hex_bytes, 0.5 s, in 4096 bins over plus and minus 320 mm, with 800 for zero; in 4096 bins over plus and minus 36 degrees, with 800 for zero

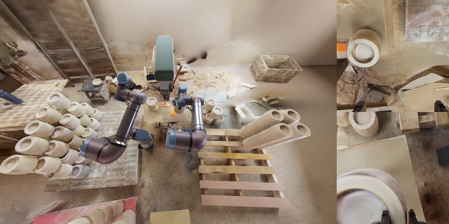R 129 1012 660, 0 100 0, -18 0 -98, 28. L -314 784 719, -3 88 48, -100 -2 -2, 88. Camera 1534, 0 86 51, 100 0 0

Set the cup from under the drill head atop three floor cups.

AFB66E8588147F2CF7FFD800800800800800800000
